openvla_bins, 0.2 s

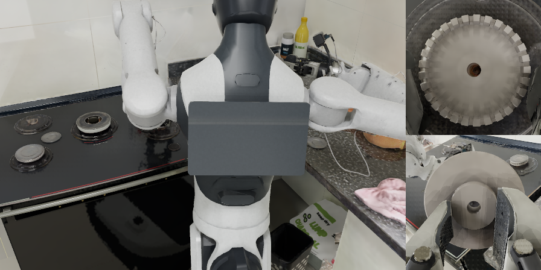R 277 -242 1355, -93 -26 27, 35 -34 87, 28. L -170 -51 1609, 19 19 96, 96 19 -22, 69. Camera 856, 0 -84 -55

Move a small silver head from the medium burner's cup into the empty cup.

128 128 128 128 128 128 0 128 130 130 128 128 128 61
